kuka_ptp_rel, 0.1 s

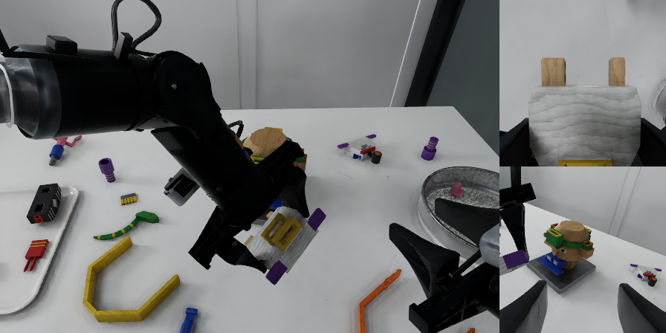R joints 19 36 -5 -25 -17 15, 221 -194 205, 89 40 -19, 43 -89 15, 50. L joints -43 102 -79 -27 50 -72, 257 -52 144, 2 -48 -88, 67 -64 37, 76. Camera -2 -21 470, 76 1 -65, 0 -100 -1

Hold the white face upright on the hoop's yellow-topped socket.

R: PTP_REL {A1 2.86, A2 3.30, A3 -0.90, A4 2.06, A5 -2.01, A6 -3.72}
R: GRIP(48.9)
L: PTP_REL {A1 0.42, A2 0.16, A3 -0.30, A4 -0.83, A5 0.12, A6 0.34}
L: GRIP(35.0)
